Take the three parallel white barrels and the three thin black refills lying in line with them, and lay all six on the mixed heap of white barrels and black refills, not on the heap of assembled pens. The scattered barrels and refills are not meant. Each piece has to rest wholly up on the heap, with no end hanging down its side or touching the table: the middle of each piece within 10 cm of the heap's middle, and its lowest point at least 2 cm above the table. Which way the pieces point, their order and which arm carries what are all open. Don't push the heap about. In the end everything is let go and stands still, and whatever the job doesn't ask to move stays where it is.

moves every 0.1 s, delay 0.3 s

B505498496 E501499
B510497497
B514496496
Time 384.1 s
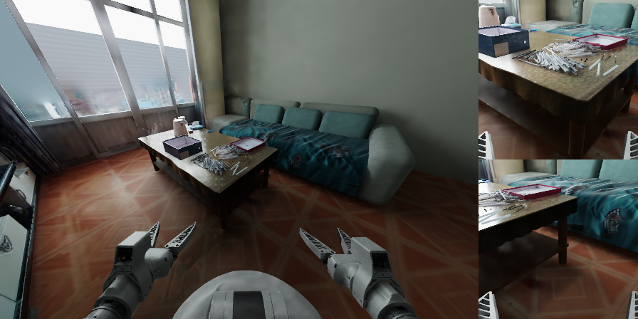C530 R569615325499537593600500501119e551561165 L443609326503533594600498498119e439560163 E500530

B518494495
B520493495
B521493495
B522492495
B522492495
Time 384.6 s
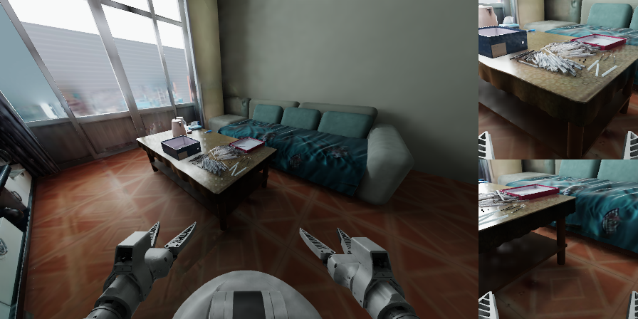C529 R572618327500537593600500500119e551564168 L446612331504533594600498496119e440563167 E500530

B522492496
B522492496
B522493495
B522493495
B522493495
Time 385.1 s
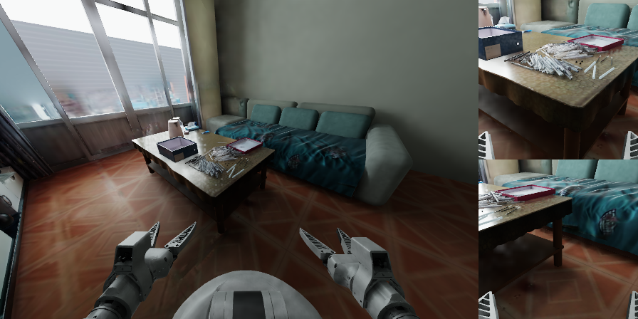C529 R569617328500537593600500500119e550563168 L443611330503533594600498497119e438562166 E500530

B522493495
B522492495
B522492495
B522492496
B522492496
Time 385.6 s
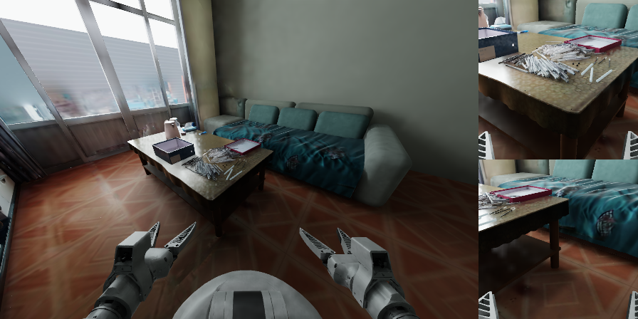C530 R571618333500537593600500500119e551563173 L445612336504533594600498497119e440562172 E500530

B522493495
B522493495
B522493495
B522492495
B522492495
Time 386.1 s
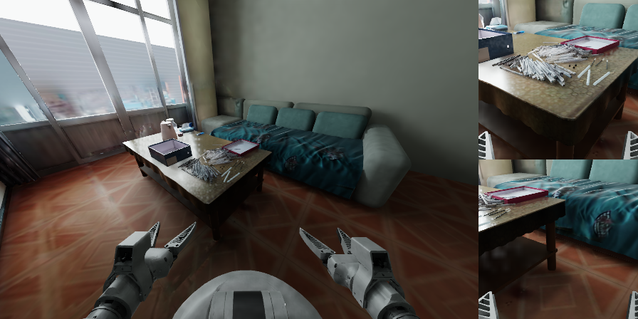C530 R568618326500537593600500500119e548564166 L442612329504533594600498496119e436563165 E500530

B522492495
B522492495
B522493496
B522493496
B521493495
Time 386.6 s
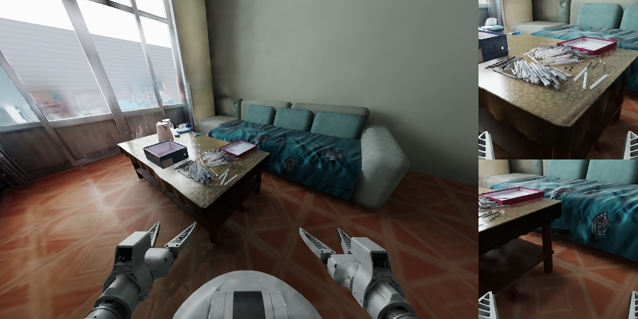C529 R569614326500537593600500500119e549560166 L443608329503533594600498497119e438559165 E500530

B521493495
B521492495
B522492495
B522492495
B522492495
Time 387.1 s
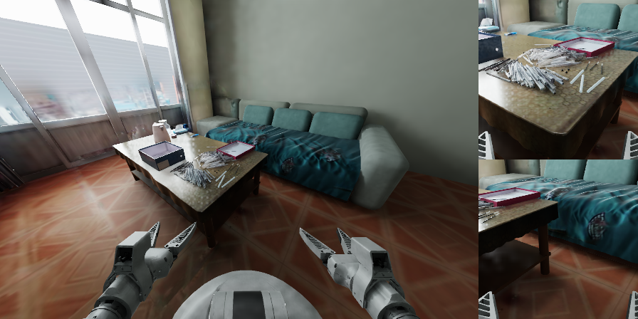C529 R571615326500537593600500500119e551561166 L445609328503533594600498497119e440560164 E500530

B522493496
B522493496
B522493496
B522493495
B522493495
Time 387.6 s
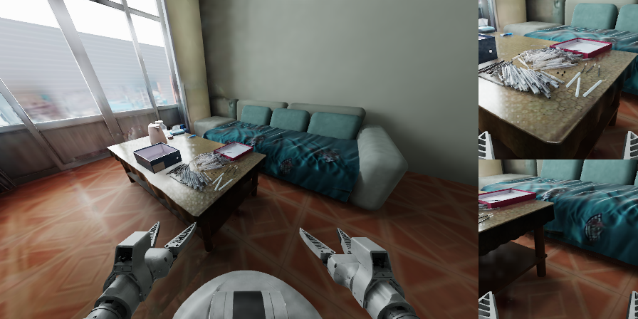C528 R570614329499537593600500501119e551560169 L444608331503533594600498497119e440559167 E500530

B522492495
B522492495
B522492495
B522493495
B522493495
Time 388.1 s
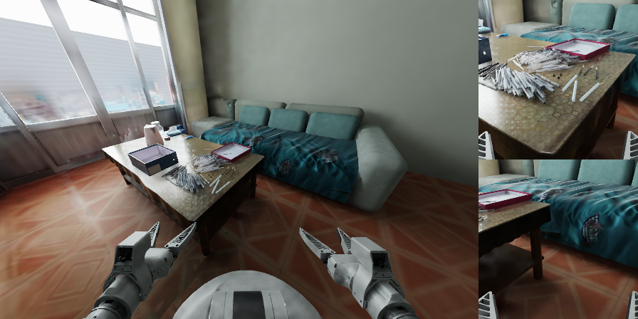C529 R570611332499537593600500501119e551557172 L444605334503533594600498497119e440556170 E500530

B522493495
B522493496
B522493496
B522492495
B522492495
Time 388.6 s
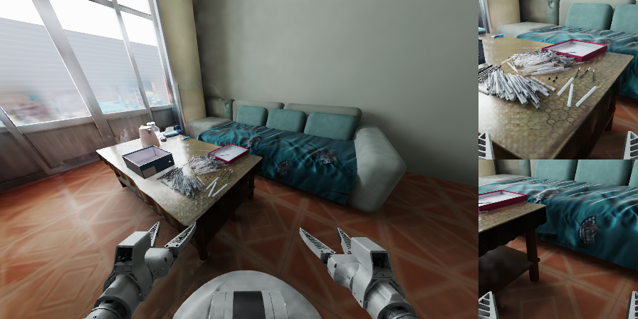C529 R569614327500537593600500500119e549560167 L444608329504533594600498497119e438559165 E500530

B522492495
B522493495
B522493496
B522493496
B522493495
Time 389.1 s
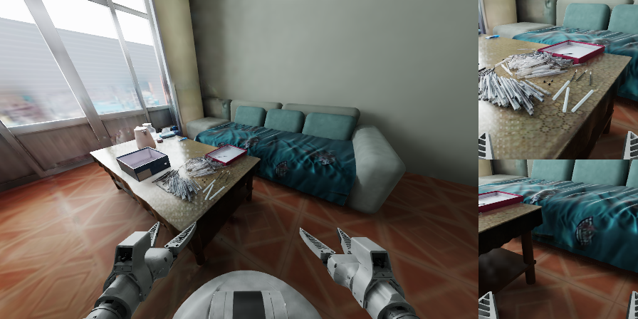C529 R571615327500537593600500500119e551560167 L445609329503533594600498497119e440559165 E500530

B522493495
B522493495
B522492495
B522492495
B522492495
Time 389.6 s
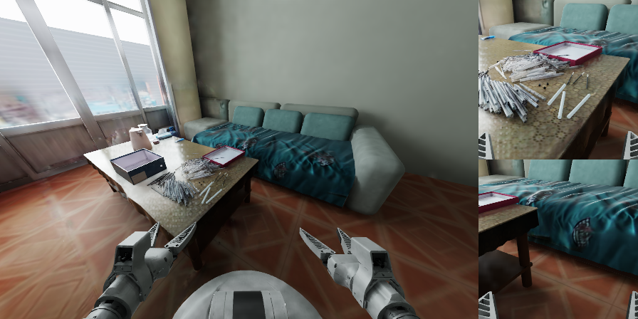C529 R571617326500537593600500500119e551563166 L445611329503533594600498497119e440562165 E500530

B522493495
B522493495
B522493496
B522493496
B522493496
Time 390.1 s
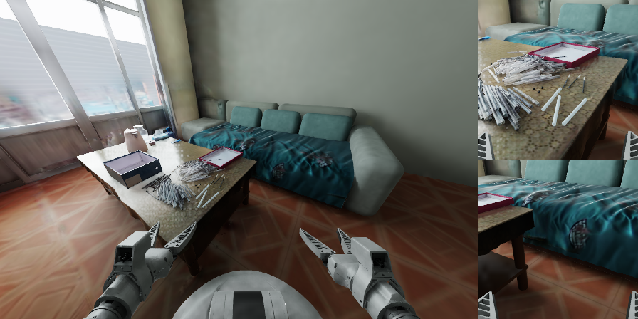C529 R571615327500537593600500500119e551561167 L445609329504533594600498497119e440560165 E500530

B522493495
B522493495
B522492495
B522492495
B522492495
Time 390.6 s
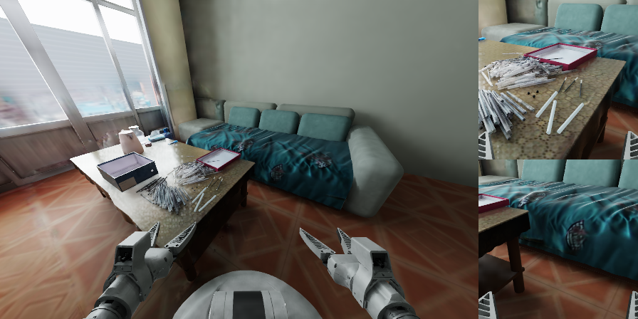C529 R571613329499537593600500501119e553559169 L446607331503533594600498497119e441558167 E500530

B522493495
B522493495
B522493496
B522493495
B522493495
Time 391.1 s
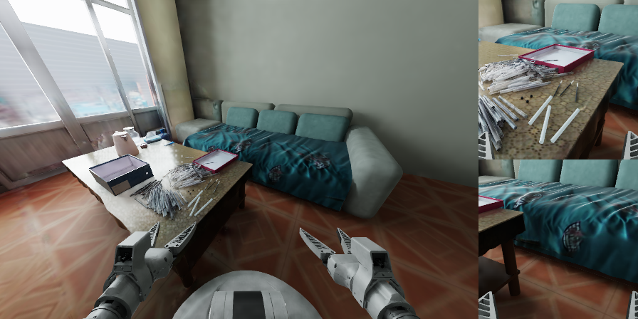C529 R572617326500537593600500500119e551562166 L446611330504533594600498496119e440561166 E500530

B522493495
B522493495
B522493496
B522493496
B522493495
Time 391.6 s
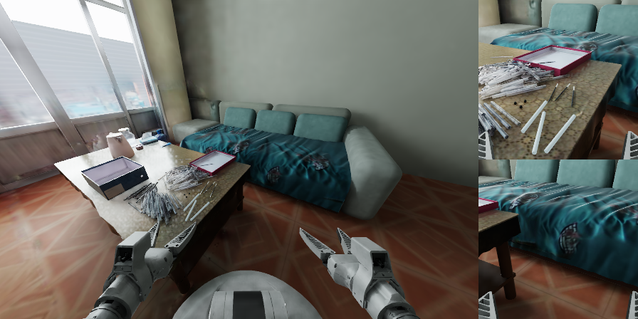C529 R568615328499537593600500501119e549561168 L443609330503533594600498497119e438560166 E500530

B522493495
B522493495
B522493495
B522492495
B522492495
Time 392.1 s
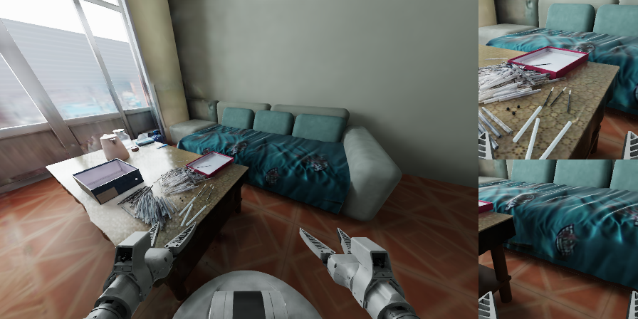C529 R570615329499537593600500501119e551561169 L444609331503533594600498497119e440560167 E500530

B522492496
B522493496
B522493495
B522493495
B522493495
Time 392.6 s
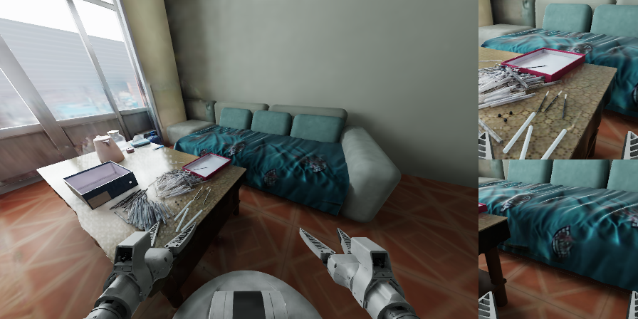C529 R568615328500537593600500500119e549561168 L442609331503533594600498497119e437560166 E500530

B522493495
B522493495
B522493495
B522493495
B522493496
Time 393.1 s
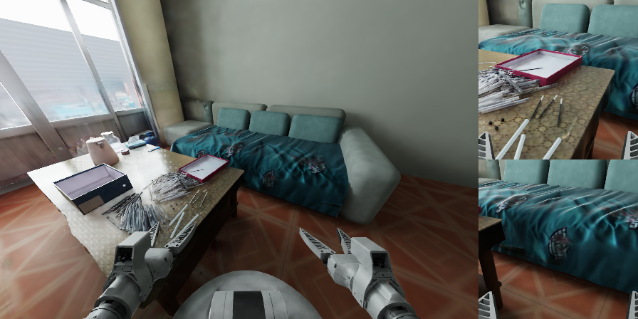C529 R572615327499537593600500501119e553561167 L446609330503533594600498497119e442560165 E500530

B522493496
B522493495
B522493495
B522493495
B522493495
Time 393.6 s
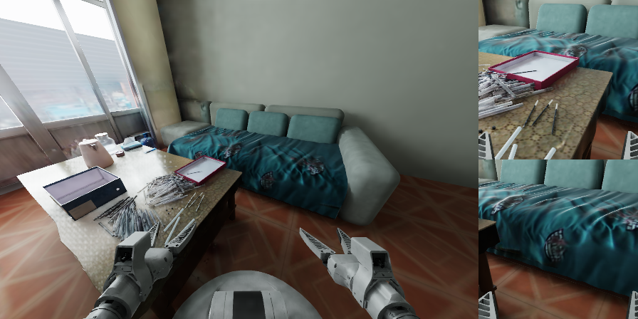C530 R574617328498537593600500502119e557563168 L448611329502533594600498498119e445562165 E500530

B522493495
B522493495
B522493495
B522493496
B522493496
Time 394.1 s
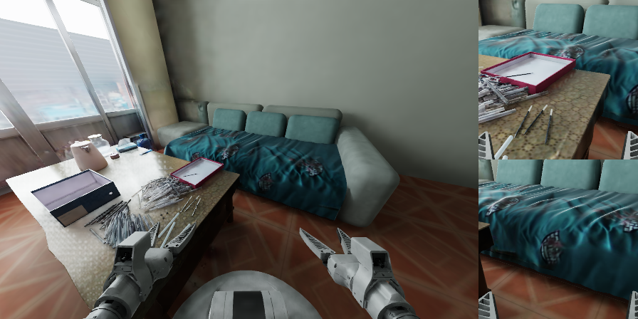C529 R569616327500537593600500499119e549562167 L444610331504533594600498496119e437561166 E500530

B522493496
B522493495
B522493495
B522493495
B523493495
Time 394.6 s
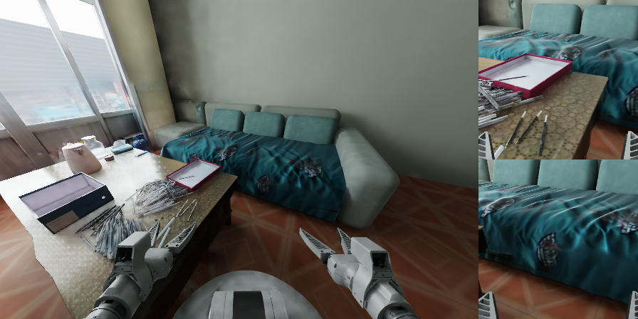C529 R571621327500537593600500500119e551567167 L445615330503533594600498497119e440566166 E500530

B523493495
B523493495
B522493495
B522493495
B522493495
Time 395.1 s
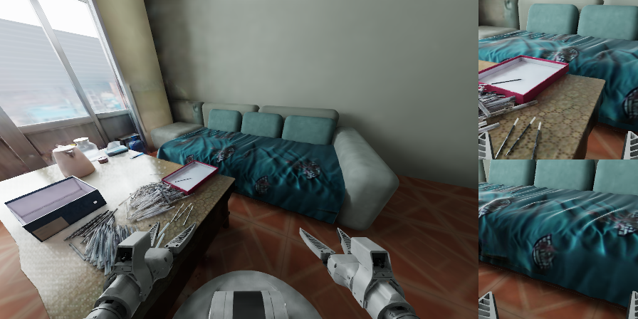C530 R571617328500537593600500500119e551563168 L445611330504533594600498497119e440562166 E500530

B522493496
B517494497
B513496498
B508497499
B505498500
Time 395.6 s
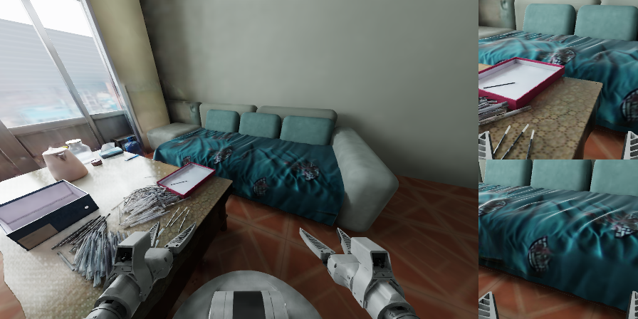C529 R570617330500537593600500500119e549563169 L444611333504533594600498496119e438562168 E500530

hold
hold
hold
L490502500498501500460
L481505499495502501460
L479505500494503501460
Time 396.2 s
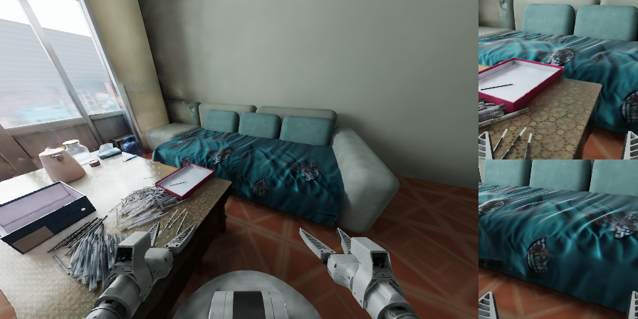C528 R570613327499537593600500501119e551559167 L444607329503533594600498498119e439558165 E500530

L480506501494504501460
L481507501493505501460
L482507502492505501476
L483507502492505501491
L484507503492505501500e468514518
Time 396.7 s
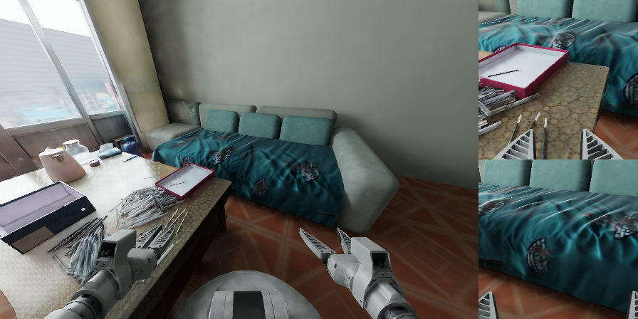C528 R570613327499537593600500501119e551559167 L432612327507544590600501492026e434561168 E500530

L481511502491506501500e461512523
L478514501490507502500
L476517502489507502500
L474519502488507502500
L474519502489506502500
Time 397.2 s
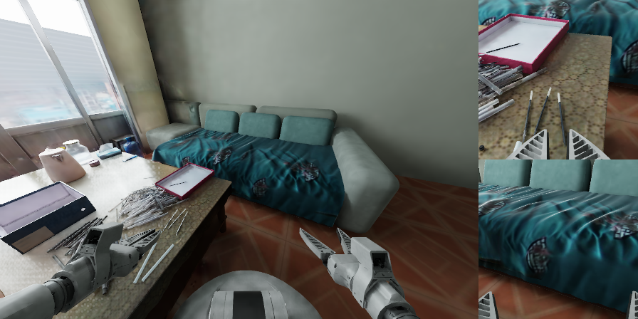C528 R570613327499537593600500501119e551559167 L421618327513558580599501483016e420566176 E500530

L478517502492505502500e463482521
L483514501494504501500e472480515
L486512499495503501500
L491510499497502501500
L493509500
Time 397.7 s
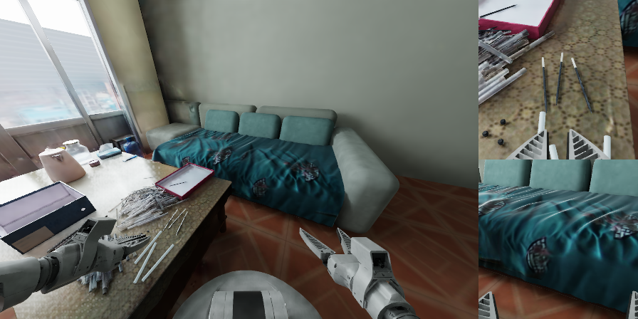C528 R570613327499537593600500501119e551559167 L409627327518571568597500475016e403565187 E500530

L493509500
L494508500
L495506499
L496505499
L497505499
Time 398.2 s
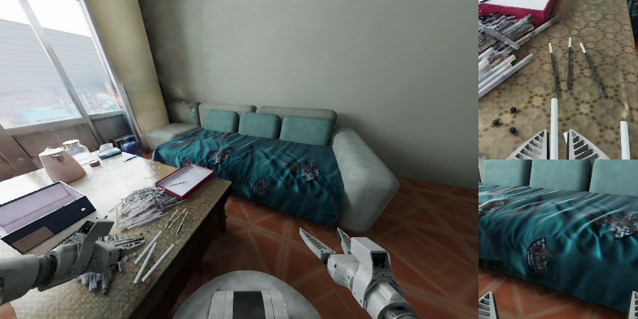C528 R570613327499537593600500501119e551559167 L405631327519573566596500473016e398561189 E500530

L497505500
L496505500
L497503500
L499502500
hold
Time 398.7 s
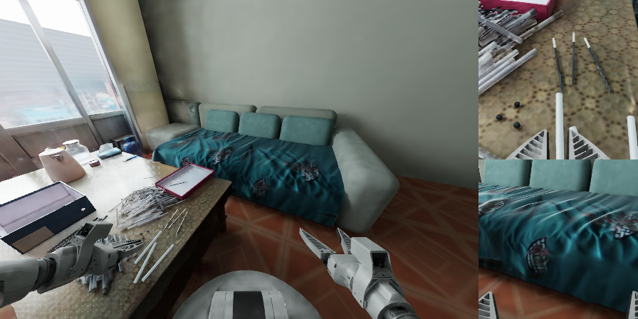C528 R570613327499537593600500501119e551559167 L404633327519573566596500473016e398561189 E500530

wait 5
L500502500
L501504501
L501505502
L500504502
L500503503
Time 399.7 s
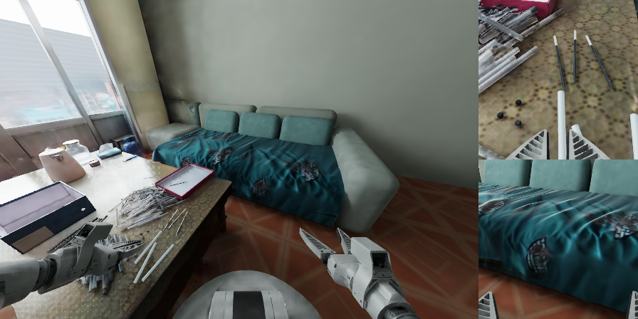C528 R570613327499537593600500501119e551559167 L404635326519573566596500473016e398561189 E500530

L500504503
L500504504
L500504504
L500503504
L500503503
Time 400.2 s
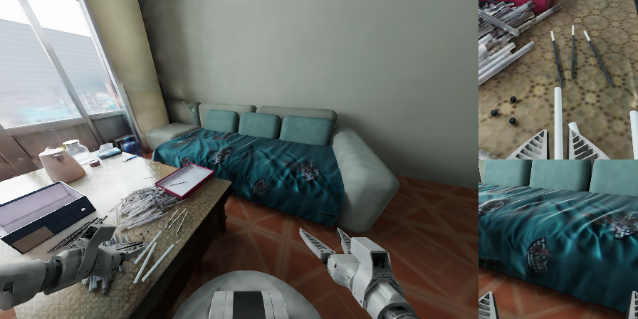C528 R570613327499537593600500501119e551559167 L405637327519573565596499473016e398561190 E500530

L499503503
L499504504
L499504504
L499503504
L499503504
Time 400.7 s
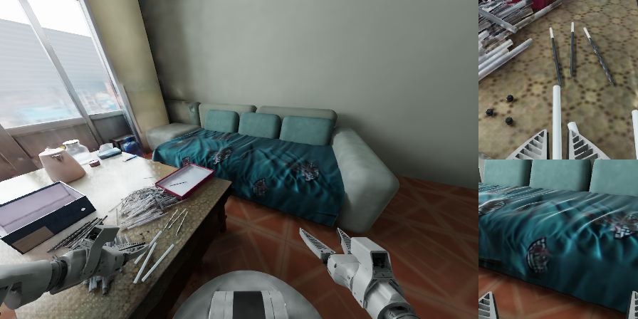C528 R570613327499537593600500501119e551559167 L405640328519573565596499473016e398562191 E500530

L499503503
L499502502
L499501502
L499501501
L499501501
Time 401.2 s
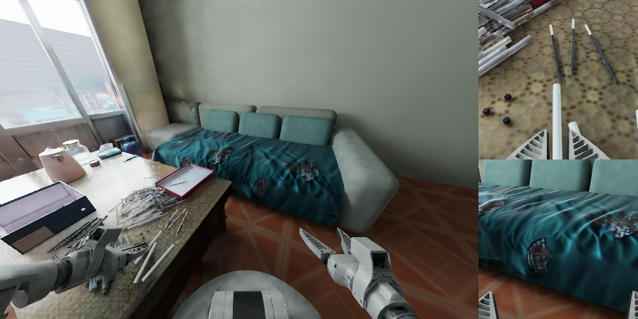C528 R570613327499537593600500501119e551559167 L406642329519573565596499473016e398563192 E500530

L498501501
L498501501
L499501501
L499501501
L499501501
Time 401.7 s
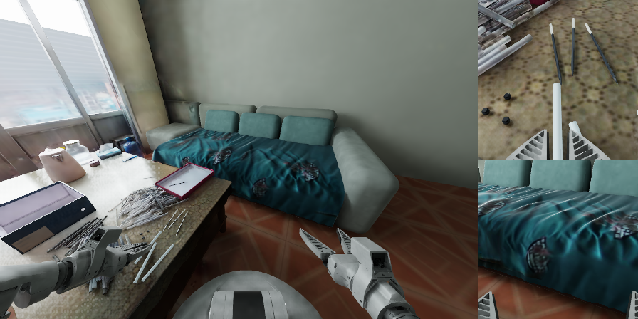C528 R570613327499537593600500501119e551559167 L405642329519573565596500473016e398563192 E500530

L499501501
L499501501
L498501501
L498502501
L500500500
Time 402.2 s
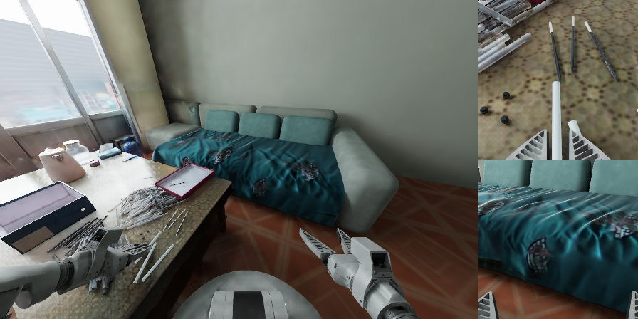C528 R570613327499537593600500501119e551559167 L406643329519573565596500472016e398563192 E500530

hold
hold
hold
hold
L500500500500500500484
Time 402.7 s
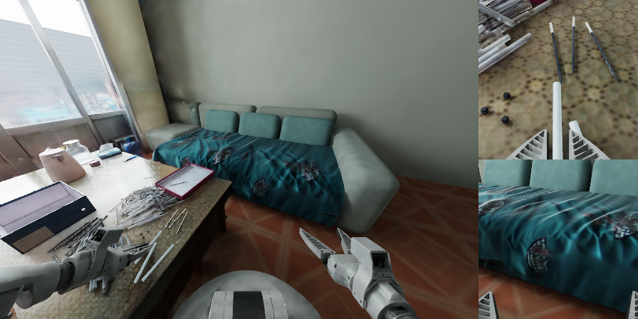C528 R570613327499537593600500501119e551559167 L406643329519573566596500473016e398563192 E500530

L500500500500500500484
L500500501500500500494
L500500501500500500494
L500500500500500500494
L500491500
